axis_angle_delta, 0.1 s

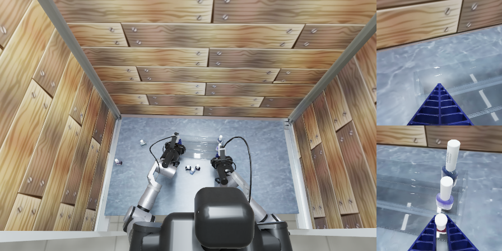R 457 -112 78, 81 8 -59, 11 -99 1, 16. L 546 126 86, 81 -27 -51, -32 -95 0, 0. Camera 34 55 1302, 45 1 -89, -1 -100 -2

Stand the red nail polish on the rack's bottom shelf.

right position: -0.1 -0.1 -0.3; rotation: 0.81 0.59 0.02 0.5; gripper: 3.2
left position: -0.2 0.1 -0.4; rotation: 0.26 0.95 0.19 0.7
